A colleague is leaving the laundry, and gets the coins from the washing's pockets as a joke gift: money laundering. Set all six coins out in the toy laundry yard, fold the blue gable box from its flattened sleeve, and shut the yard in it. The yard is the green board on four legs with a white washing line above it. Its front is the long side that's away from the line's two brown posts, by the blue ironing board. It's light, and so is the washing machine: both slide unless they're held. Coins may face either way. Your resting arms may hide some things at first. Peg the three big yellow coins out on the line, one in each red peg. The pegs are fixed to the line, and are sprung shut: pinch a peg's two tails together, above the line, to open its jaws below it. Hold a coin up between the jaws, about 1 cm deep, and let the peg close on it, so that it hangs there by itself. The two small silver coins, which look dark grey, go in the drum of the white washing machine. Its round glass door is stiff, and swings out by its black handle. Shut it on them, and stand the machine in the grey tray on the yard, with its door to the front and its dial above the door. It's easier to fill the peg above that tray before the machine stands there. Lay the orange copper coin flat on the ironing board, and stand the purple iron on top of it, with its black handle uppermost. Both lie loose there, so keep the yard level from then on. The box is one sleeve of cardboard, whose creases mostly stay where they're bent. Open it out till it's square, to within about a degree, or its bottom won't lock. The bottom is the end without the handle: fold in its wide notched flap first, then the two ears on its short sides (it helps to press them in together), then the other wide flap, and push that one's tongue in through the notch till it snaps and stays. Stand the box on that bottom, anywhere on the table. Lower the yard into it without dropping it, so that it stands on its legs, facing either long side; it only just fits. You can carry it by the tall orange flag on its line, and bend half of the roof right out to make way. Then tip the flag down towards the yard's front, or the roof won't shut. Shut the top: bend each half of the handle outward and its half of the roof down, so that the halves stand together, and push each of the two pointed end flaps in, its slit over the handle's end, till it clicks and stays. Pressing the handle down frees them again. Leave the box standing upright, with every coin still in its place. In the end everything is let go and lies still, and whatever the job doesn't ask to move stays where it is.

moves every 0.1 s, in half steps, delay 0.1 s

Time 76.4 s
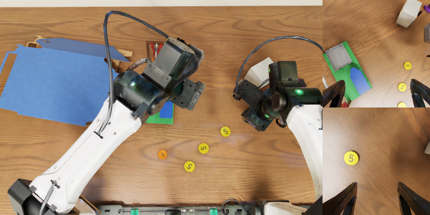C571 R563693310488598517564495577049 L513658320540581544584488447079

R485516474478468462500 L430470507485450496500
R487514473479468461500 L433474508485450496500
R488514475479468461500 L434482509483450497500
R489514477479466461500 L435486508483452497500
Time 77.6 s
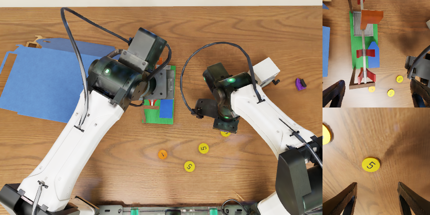C571 R550705306518598495526500597049 L495659318524590535597478492079

R523538474490496485500 L485508505498494505500
R523534474491496486500 L485508505498494505500
R522532472493496486500 L485508505498494505500
R522532472493496486500 L485508505498494505500
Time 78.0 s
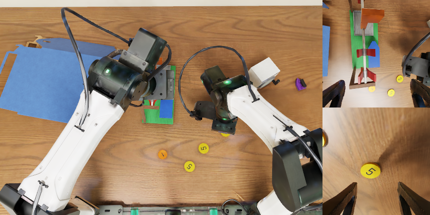C571 R550709306519598495525500597049 L495659318524591535597478492079

R522534472491496486500 L485508505498494505500
R522530472491496486500 L485508505500494504500
R522522472491496486500 L487508506500494504500
R522518472491496486500 L491508504
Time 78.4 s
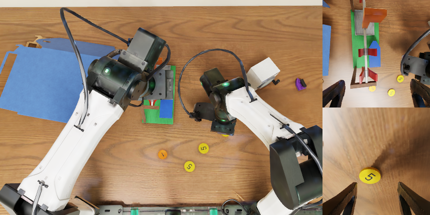C571 R550712306519598495525500597049 L494659318523591535597478493079

R522516472492496488500 L491508504
R520516473492498488500 L491508504
R522514472492498488500 L491508504
R522514472492498488500 L493508503
R520514473494498487500 L495506503
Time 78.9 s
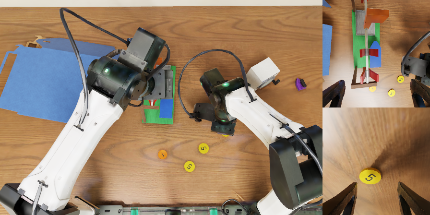C571 R550712306520598495525500597049 L494660318522591535597478494079

R520514473492498488500 L496504502
R522514472492498488500 L498504501
R521514475494498487500
R520514473492498488500
R520514473492498488500
R520514473491498486500
R522514472491498486500
R521512475494498487500
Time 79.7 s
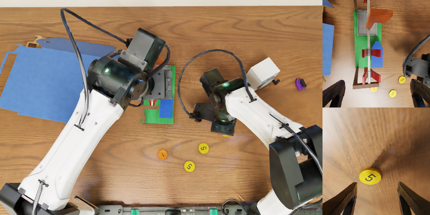C571 R550712306520598495525500597049 L493660318521591535598479495079

R521512475494498487500
R521512475494498487500
R521512475494498487500
R521512475494498487500
R520512473494498487500
R517508479495498489500
R512504488497498493500
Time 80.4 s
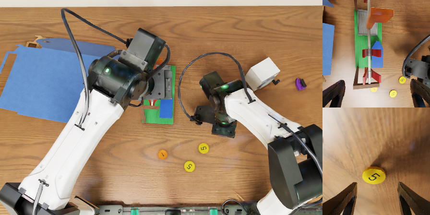C571 R551714304522597493524501597049 L493660318521591535598480495079

R511502490497500495500
R508502489
R508502489
R510510489497500495508 L498516496500500500494
R510516489497500495508 L495530494500500500494
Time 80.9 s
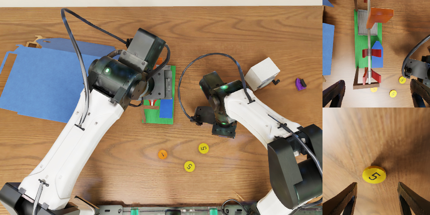C571 R551714304523597493524501597051 L493661319521591535598480495078

R512520488 L492532488500500500488
R510520489 L493516490503500496488
R510518489496500495500 L494500492505500496488
R510518489 L497494493506500495488
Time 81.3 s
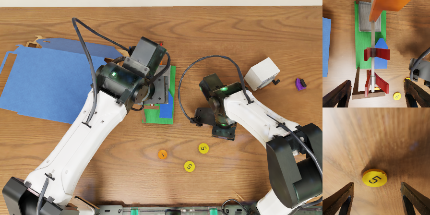C571 R552716304523597494524501597057 L493669318519593533598481496062

R508514489 L499490494506502495492
R508514489 L499492494505502496500
R509514491 L499492494505502496500
R509516491 L499494494505502496500
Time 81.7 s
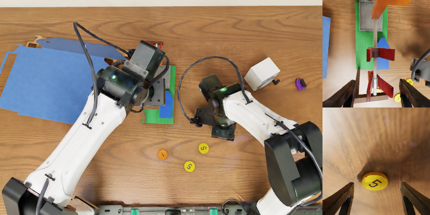C571 R552717304523597494524501597057 L492672318519592533598481496053

R510514489 L500492496505502496500
R510512489 L500486496506502495500
R510508489 L500480496506502495500
R509508491 L499478494505502496500
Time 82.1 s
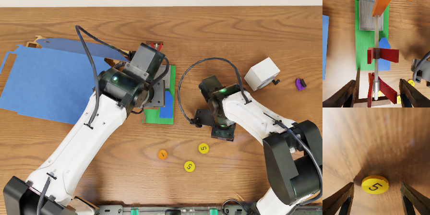C571 R552718303523597493524501597057 L492674318519593533598481496053

R509508491 L500476496506502495500
R509506491 L500476496506502495500
R509506491 L500478496505502496500
R509506491 L500478496505502496500
R509506491 L501478497505502496500
R509506491 L501478497505502496500
R509506491 L501478497505502496500
R507506492 L501478497505502496500
R506504495 L501478497505502496500
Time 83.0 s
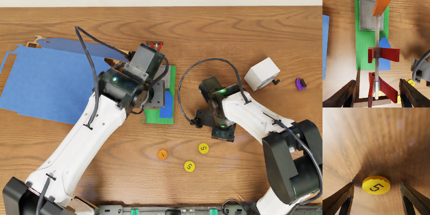C571 R552719303524597493524501597057 L492674318519592533598481496053

R506502495 L503478496505502496500
R506502495 L503482496
R505502496 L502488499
R505502496 L502492499
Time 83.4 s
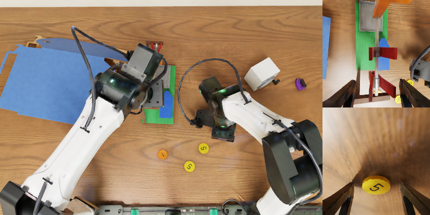C571 R552719303524597493524501597057 L492672318520592535598480496053

R505502496 L502492499
R505502496 L502492499
R505502496 L502492499
R505502496 L503492501
R503502496 L503492501
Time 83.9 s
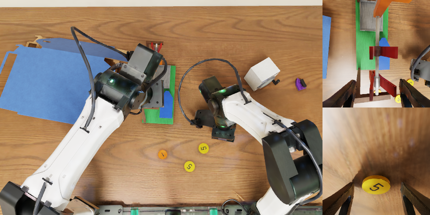C571 R552719303525597493523501597057 L492672317520592534598480496053

R502502495 L503494501
R502502495 L503494501
R503502496 L503494501
R503502496 L504494500
R502502495497500499495 L503494501502502499495
R502502495497500499495 L500494500502502499495
R501502497498500501490 L498494501502502499490
R498504496498500501490 L497496499502502499490
R498502496498500501490 L497498499502502499490
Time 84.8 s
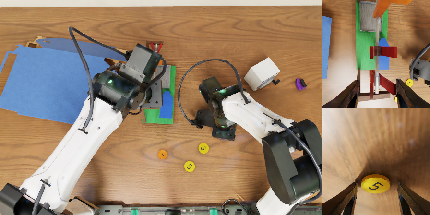C571 R553719303526596493523501597047 L491671317521591535598480496043

R497502495498500501490 L496500500500502500490
R497502495497500504490 L497502499500502500490
R496504495497500504490 L497504499501502502490
R494472496498500505490 L497504499499502503490
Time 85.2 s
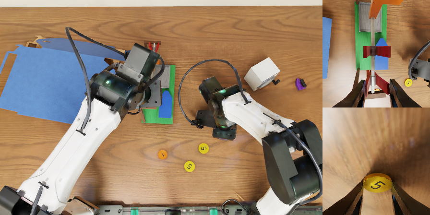C571 R553719303527596493523500597033 L491670317522591535598479495028

R492442497499500507490 L497506499499500503490
R486416504502500513495 L498506501499500503490
R475418527512500516495 L498506501499500503491
R457424536517500532495 L500506500499500503495
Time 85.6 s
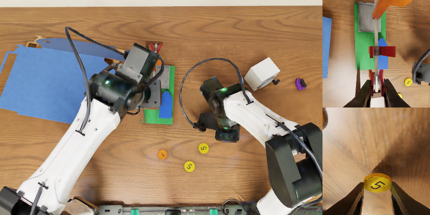C571 R554713300528595488522505597033 L491670317522591535598479495016

R450434530514498544505 L500506500499500503495
R442440527513498556500 L500506500501500502495
R436444528515496559500 L500506500499500503505
R431452526514496562500 L500506500
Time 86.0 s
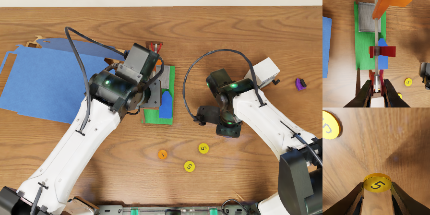C571 R550707302513599492522505597033 L491670317522591535598479495016

R429458527515494564500 L500506500
R431460522513494565500 L500506500
R433462512510492564500 L500506500
R433462508508492565500 L500506500
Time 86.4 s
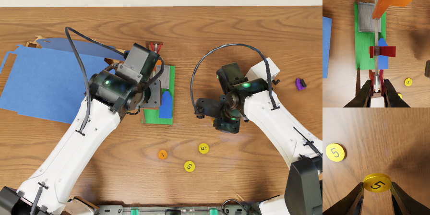C571 R543704306486599499520504598033 L491670317522591535598479495016

R434458509509492566500 L500506500
R432456510509492566500 L500506500
R432452510511492566500 L500506500
R431450508511492566500 L500506500
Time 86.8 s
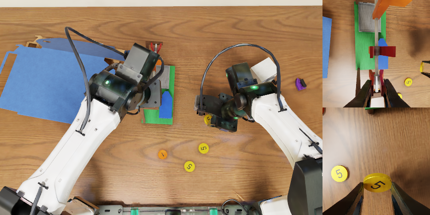C571 R535703308460592502516506598033 L491670317522591535598479495016

R433448508511492566500 L500506500
R435446508509492566500 L500506500
R437446508509492566500 L498504501
R438448505508492567500 L498504501
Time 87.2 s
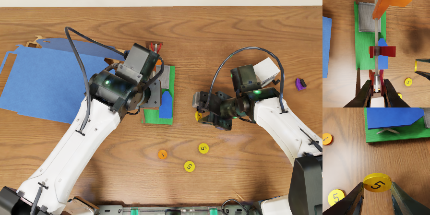C571 R528701311437577506513503599033 L491670317522591535598479495016

R440452500503492567500 L499504503
R442454499498492565500 L499504503
R443456496495492564500 L499504503
R432456497492492563500 L501504502
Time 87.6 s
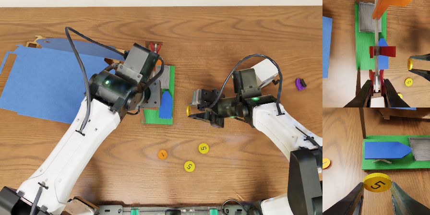C571 R520697314417556510509496599033 L491670317522591535598479495016

R421458491490490562500 L501504502
R415468480479490545500 L501504502
R421482469467490529500 L499504503
R433486476470492516500 L499504503
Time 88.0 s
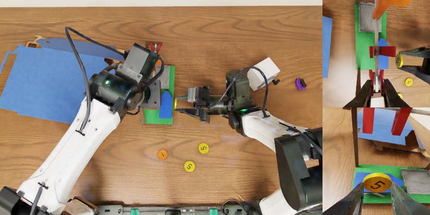C571 R508694317406531512509489599033 L491670317521591535598479495016

R447488485477494511500 L499504503
R456490492483496506500 L501504502
R471486498489498505500 L501504502
R474482506495500504500 L499504503
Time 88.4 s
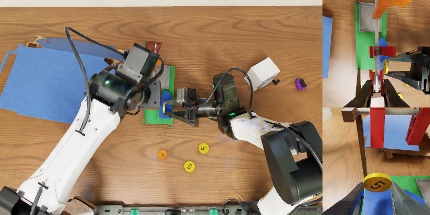C571 R501695314404529506506500600033 L491670317521591535598479495016

R473478508 L499504503
R470478507 L501504502
R470478507 L501504502
R470474512 L499504503
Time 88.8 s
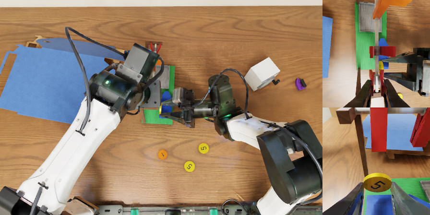C571 R498695314404529506507502600033 L491670317521591535598479495016

R470472512503498505500 L499504503
R473470513503498505500 L501504502
R477470513503498505500 L501504502
R482470513503498505500 L501504502
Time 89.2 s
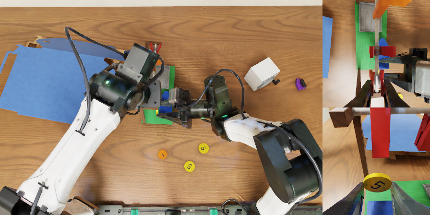C571 R496695314405529506507503600033 L491670317521591535598479495016

R485472511503498507500 L501504502
R485472511503498507500 L501504502
R485474510503498505500 L501504502
R486476509503496505500 L499504503
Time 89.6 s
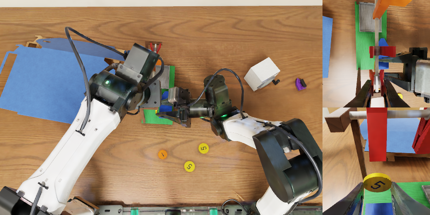C571 R495695314404529507508502600033 L491670317521591535598479495016

R486474509503496505500 L499504503
R486474507503496505500
R486472507504496505500
R486472509504496505500
R486472509504496505500
R486472509504496505500
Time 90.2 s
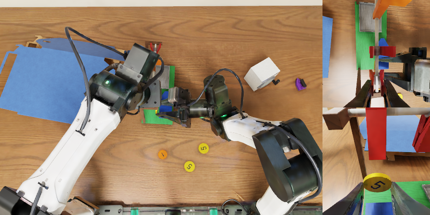C571 R495695314405529507508503600033 L491670317521591535598479495016

R486470509505496506500
R486470509505496506500
R486472509504496505500
R486472509504496505500
R486470509505496506500
R486470509505496506500
R486472509505496506500
R486470509505496506500
R486472509505496506500
R486472509505496506500
R486470509505496506500
R486472507504496505500
R486472507504496505500
R479460508505496506500
R471450509505496506500
R474450510505496506500
R480454509505498506500
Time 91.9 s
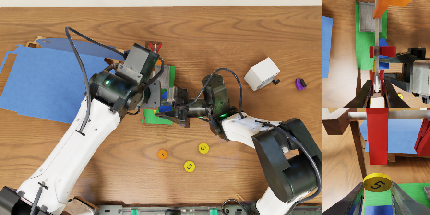C571 R494695314405529506507503600033 L491670317521591535598479495016

R488462508505498506500
R491468504505498506500
R495472503505498506500
R496478502505498506500
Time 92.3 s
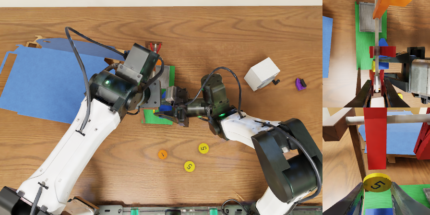C571 R494695315405529506507503600033 L491670317521591535598479495016

R499484498503498505500
R498486496
R498486496
R497484499
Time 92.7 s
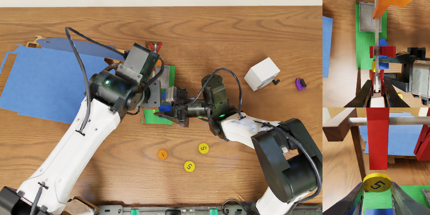C571 R494694315404528507507502600033 L491670317521591535598479495016

R497484499
R497482499
R497482499
R497482499
R497482499
R497482499
R497484499
R497484499
R497486499
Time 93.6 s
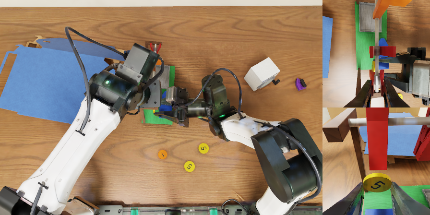C571 R494694315404528507508502600033 L491670317521591535598479495016

R497486499
R497486499
R496486497
R496486497
R497486499
R497486499
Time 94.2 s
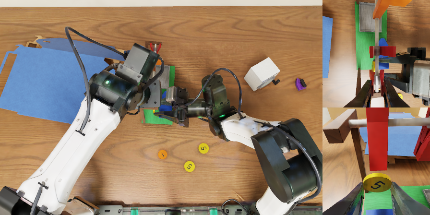C571 R494694314404528506507503600033 L491670317521591535598479495016

R497486499
R498486501
R498486501
R498486501
R497486499
R497486499
R498488501
R496478502
R496468500
R494460501
R491454504
R490462507
